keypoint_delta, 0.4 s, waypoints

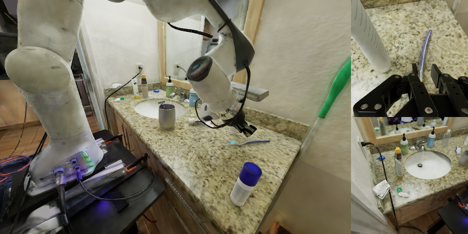R 278 262 411, 65 70 29, 39 2 -92, 28. Camera 327, 1 44 90, 100 -2 0

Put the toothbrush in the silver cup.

R521549507498503501502500493
